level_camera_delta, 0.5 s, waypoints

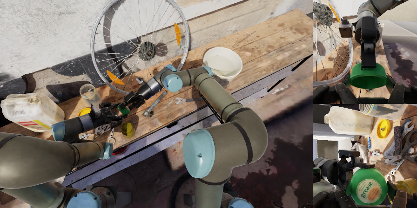R -150 812 375, -78 38 -50, 32 93 20, 70. L -161 817 367, 77 39 50, 55 -1 -84, 69. Camera 991, 1 90 44, 100 -1 0

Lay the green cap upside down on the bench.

R545475535496510495516 L461515491523516520459
